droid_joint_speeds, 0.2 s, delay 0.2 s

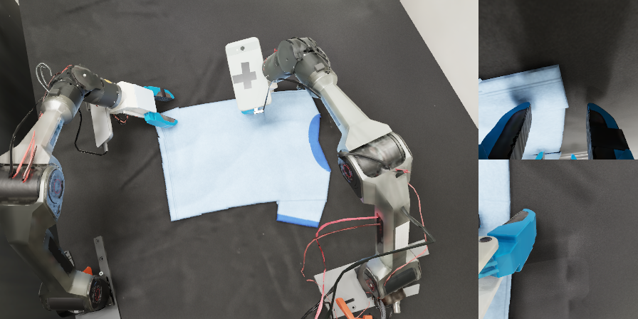R joints 5 124 -106 20 57 52, 470 -54 25, 25 37 -90, 95 10 31, 56. L joints 69 116 -83 -36 55 55, 448 144 23, 16 -49 -86, 98 13 11, 55. Camera -23 -18 952, 33 -1 -94, -6 -100 -1

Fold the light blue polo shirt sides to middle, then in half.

[0.00, 0.02, 0.09, 0.03, -0.10, -0.05, 0.58, 0.02, 0.00, 0.01, -0.04, -0.01, 0.01, 0.59]
